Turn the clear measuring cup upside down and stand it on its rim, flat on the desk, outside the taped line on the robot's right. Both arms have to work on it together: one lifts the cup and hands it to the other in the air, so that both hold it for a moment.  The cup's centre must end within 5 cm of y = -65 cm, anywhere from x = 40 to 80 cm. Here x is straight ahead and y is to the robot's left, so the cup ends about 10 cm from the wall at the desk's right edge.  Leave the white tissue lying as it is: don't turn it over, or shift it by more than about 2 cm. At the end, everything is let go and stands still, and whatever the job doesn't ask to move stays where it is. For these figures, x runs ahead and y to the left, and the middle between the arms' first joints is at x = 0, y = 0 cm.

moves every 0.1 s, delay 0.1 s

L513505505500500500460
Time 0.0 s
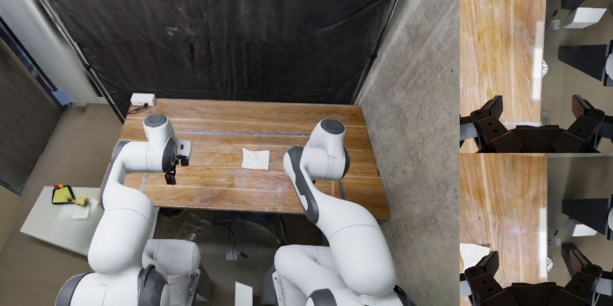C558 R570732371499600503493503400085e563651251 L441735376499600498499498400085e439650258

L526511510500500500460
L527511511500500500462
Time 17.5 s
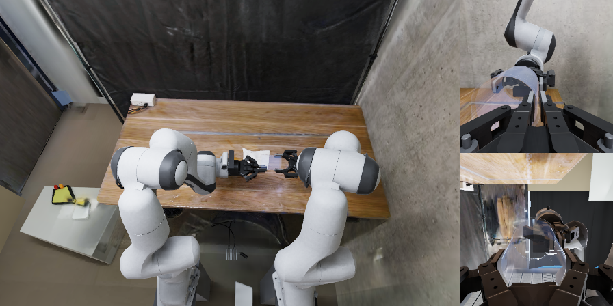C558 R546758402400500508492500400066e572661341 L537757394600501497497500400016e441656340

L501499499500501499520
R505498501 L500500500500500499511
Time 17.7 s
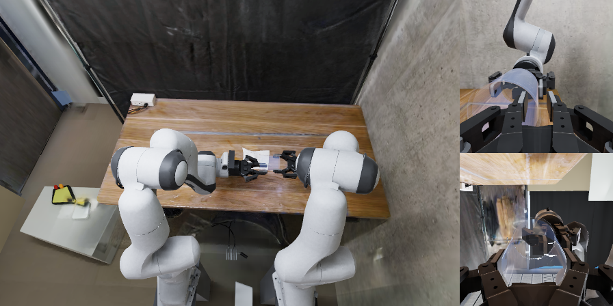C558 R545758402400500507493500400066e572661341 L537757394600501496496500400034e441656340

R506498501
R506498501
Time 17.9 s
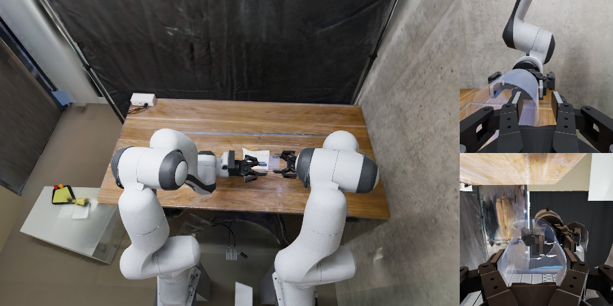C558 R545758402400501507493500400066e572661341 L537757394600501496496500400036e441656340

R505498501
R504498501
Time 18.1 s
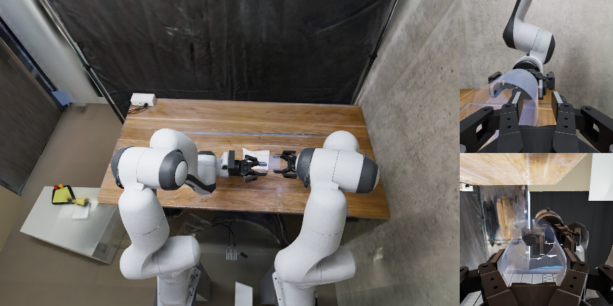C558 R546758402400501508492500400066e572661341 L537757394600500496496500400036e441656340

R503498500
R501498500
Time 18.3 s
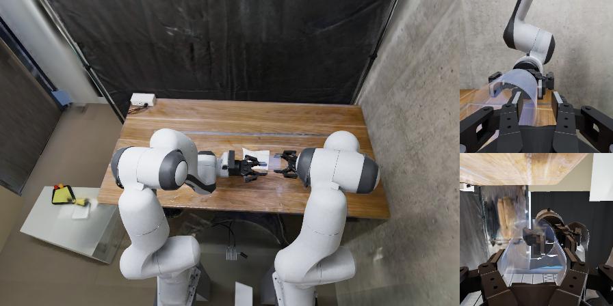C558 R546758402400501508492500400066e572661341 L537757394600500496496500400036e441656340

R500498499
R499499498
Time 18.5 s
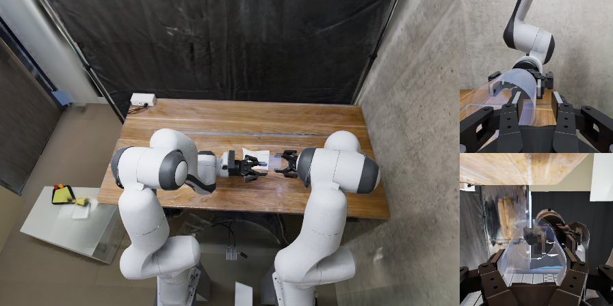C558 R547758402400501508492500400066e572661341 L537756394600500496496500400036e441656340

R512500498499499496490
R524502498499499492490
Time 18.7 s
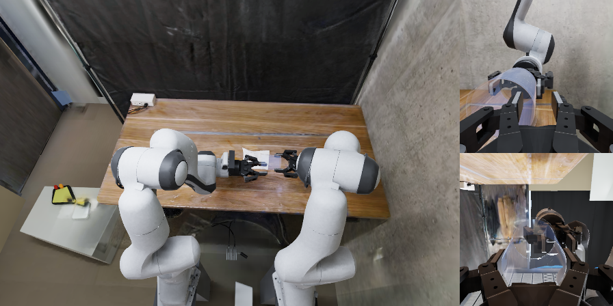C558 R547757403400500508492501400066e572661341 L537756394600500496496500400036e441656340

R539503497499499485490
R548503498499499480490
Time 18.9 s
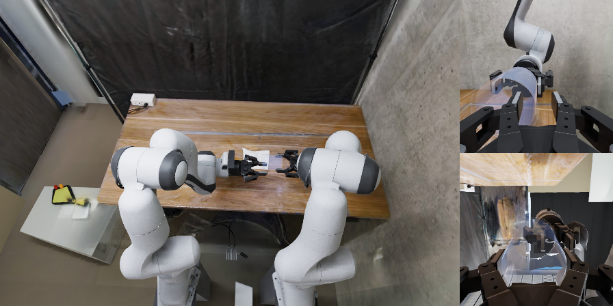C558 R550758402400503508492500400066e573661341 L537757394600500496496500400036e441656340

R542501498499499481490
R542500498499499480490
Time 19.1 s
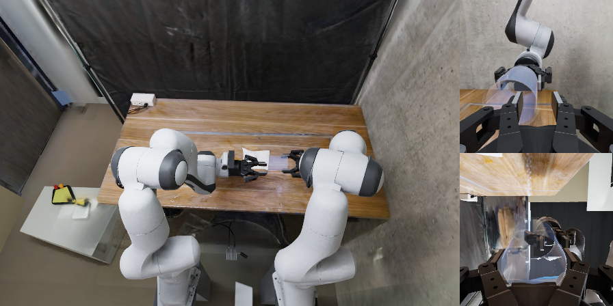C558 R559758402401514507493500400066e574659338 L537757394600500496496500400036e441656340

R542502498499499480490
R539505497499499480490
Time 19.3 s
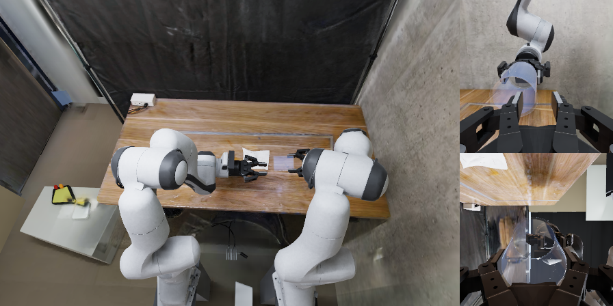C558 R565758402403522507493500400066e575657335 L537757394600500496496500400036e441657340

R542506498499499480490
R545507497499499480490
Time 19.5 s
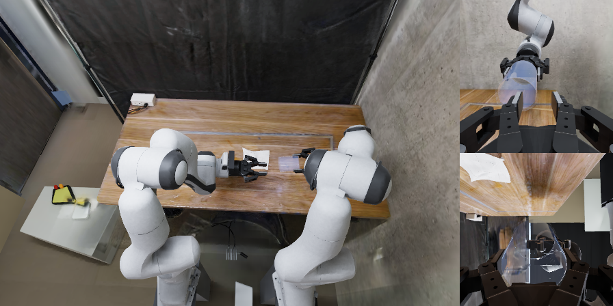C558 R571758401405531507493501400066e576656333 L537757394600500496496500400036e441657340

R545507498499499480490
R547507498499499480490
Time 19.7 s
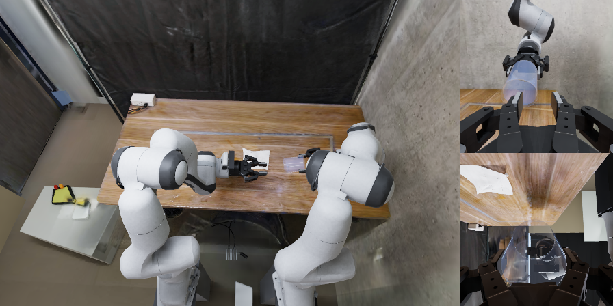C558 R578759401408540506493501400066e576655331 L537757394600500496496500400036e441657340

R549507498499499480490
R549507498499499480490
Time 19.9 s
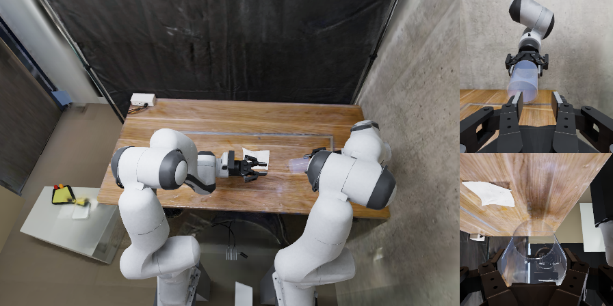C558 R583760401411546506494501400066e577654331 L537757394600500496496500400036e441657340

R550507499499499480490
R551508499499499480490
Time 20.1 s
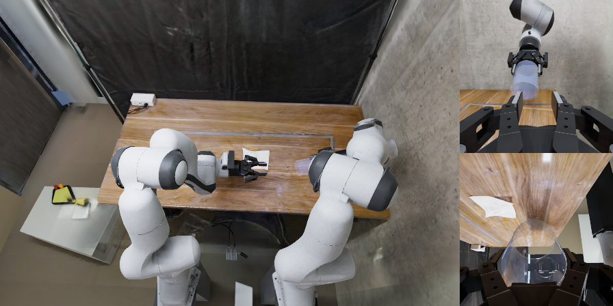C558 R592761400417556505494501400066e577654329 L537757394600500496496500400036e441657340

R551508499499499480490
R552509499500499479490
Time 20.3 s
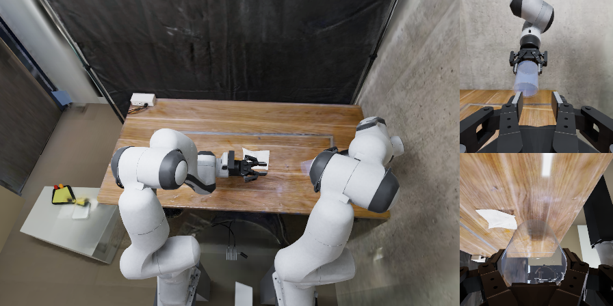C558 R597761400421561505494501400066e578654329 L537757394600500496496500400036e441657340

R552510499500500479490
R551510499499500480490
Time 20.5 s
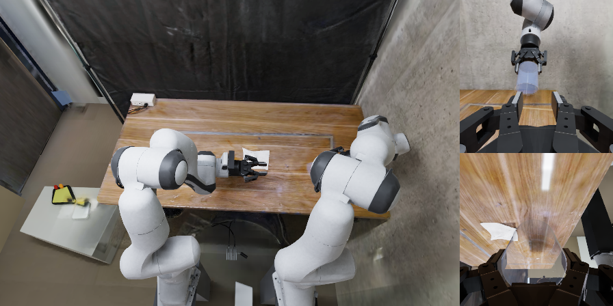C558 R605763399427568505494501400066e578654329 L537757394600500496496500400036e441657340

R551510499499499480490
R551511499499499479490
